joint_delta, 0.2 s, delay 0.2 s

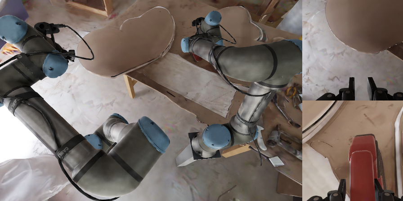R joints -82 -108 -104 -35 88 -5, 679 -358 159, 42 1 -91, 19 -98 8, 42. L joints -45 -55 -110 -86 71 40, 376 369 406, 46 -3 -89, 2 -100 4, 22. Camera -168 13 965, 46 -2 -89, -8 -100 -2

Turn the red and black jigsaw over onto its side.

R572511466519381525501 L500500500500500500499
